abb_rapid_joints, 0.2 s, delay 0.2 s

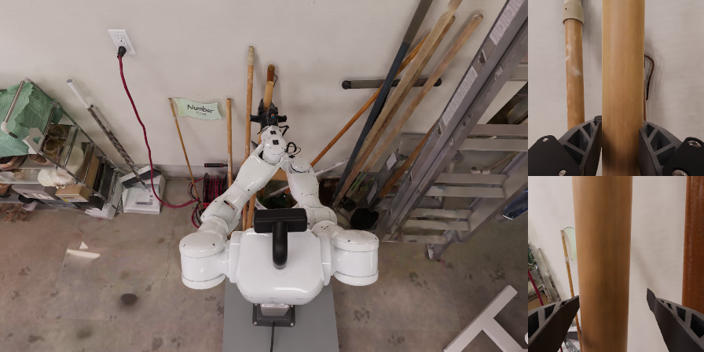R joints -58 -101 95 -34 -6 -8 38, 628 57 783, 72 68 -12, 64 -72 -27, 63. L joints 52 -89 -47 -71 -22 19 43, 682 21 989, 99 8 -7, 6 -99 -16, 26. Camera -193 32 2014, 46 0 -89, -2 -100 -1
T_ROB_R: MoveAbsJ [-57.8,-100.9,95.3,-34.3,-6.2,-8.4,38.2], vmax, fine, tool0;
T_ROB_R: g_MoveTo 63.3;
T_ROB_L: MoveAbsJ [51.7,-89.0,-47.5,-71.0,-22.3,19.1,43.4], vmax, fine, tool0;
T_ROB_L: g_MoveTo 25.6;

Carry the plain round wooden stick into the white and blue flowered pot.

T_ROB_R: MoveAbsJ [-58.9,-101.3,95.2,-36.3,-6.4,-7.5,38.0], vmax, fine, tool0;
T_ROB_R: g_MoveTo 48.0;
T_ROB_L: MoveAbsJ [51.9,-89.0,-47.4,-71.2,-22.2,19.1,43.5], vmax, fine, tool0;
T_ROB_L: g_MoveTo 0.0;
